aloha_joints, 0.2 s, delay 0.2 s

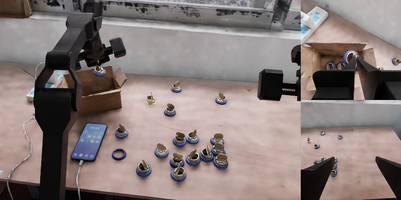R joints 0 69 75 -45 0 -1, 350 -230 279, 77 0 -64, 0 -100 1, 85. L joints 8 131 133 -55 -4 -22, 574 317 179, 59 14 -80, 45 -87 18, 1. Camera -197 -1 623, 79 14 -59, 18 -98 0
[0.132, 2.285, 2.317, -0.954, -0.063, -0.385, 0.01, -0.007, 1.213, 1.307, -0.791, -0.004, -0.010, 0.99]

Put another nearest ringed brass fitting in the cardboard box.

[0.134, 2.326, 2.322, -0.952, -0.053, -0.387, 0.00, -0.007, 1.213, 1.307, -0.791, -0.004, -0.010, 0.99]
